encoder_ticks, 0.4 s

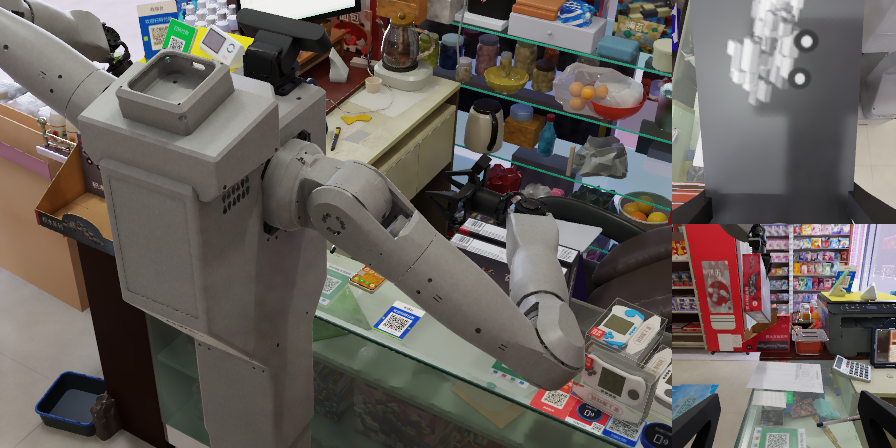R joints -8 -57 22 105 -58 3 66, 471 -177 370, 1 100 6, 100 -1 -1, 85. L joints 11 118 -41 -103 57 -27 68, 372 517 401, 2 -65 -76, -100 2 -4, 53. Torso joints -90. Base. Head 0 55. Camera -1111 -825 1466, 71 41 -58, 50 -87 0
1958,1398,2293,3241,1384,2083,2794,85,2179,3387,1577,881,2694,1746,2817,53,-90,0,0,2048,2048,2673

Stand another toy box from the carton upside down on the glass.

1989,1473,2293,3252,1333,2133,2789,87,2186,3286,1618,822,2786,1797,2810,12,-90,0,0,2048,2048,2673
